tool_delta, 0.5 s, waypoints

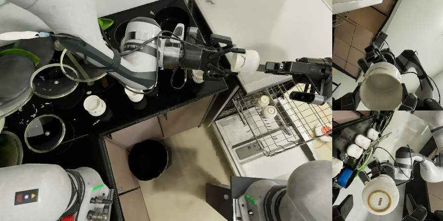R 258 498 308, -99 0 14, -7 -88 -48, 89. L 200 493 320, 99 0 -15, 8 -87 49, 66. Camera 718, -4 94 33, 100 4 0

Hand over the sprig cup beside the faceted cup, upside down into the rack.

R495497536501498498500 L500500500500500500460
